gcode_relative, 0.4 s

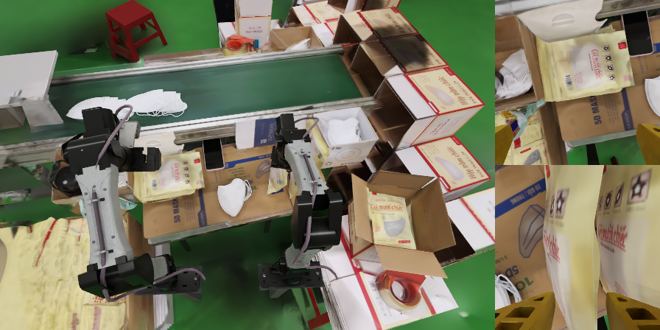R 344 -204 145, 26 -11 -96, -27 -96 4, 36. L 276 250 309, 47 2 -88, 0 -100 -2, 94. Camera -134 -38 957, 51 -3 -86, -4 -100 1

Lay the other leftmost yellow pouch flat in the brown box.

T1 G91 G1 X2.0 Y0.7 Z-10.2 A0.0 B0.0 C0.0 S37.4
